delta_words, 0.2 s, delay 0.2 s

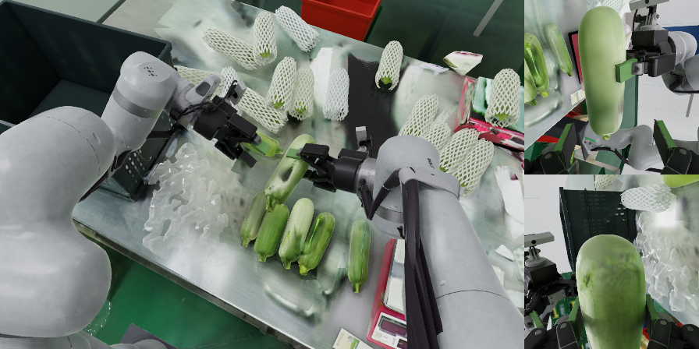R 79 692 407, -80 39 45, 34 92 -19, 68. L -2 649 394, 81 38 -45, 33 -93 -18, 88. Camera 1032, 0 88 48, 100 0 0

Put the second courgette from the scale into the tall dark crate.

R left 5 up 14 tipaway 1 close 40 L up 2 away 2 tipaway 0
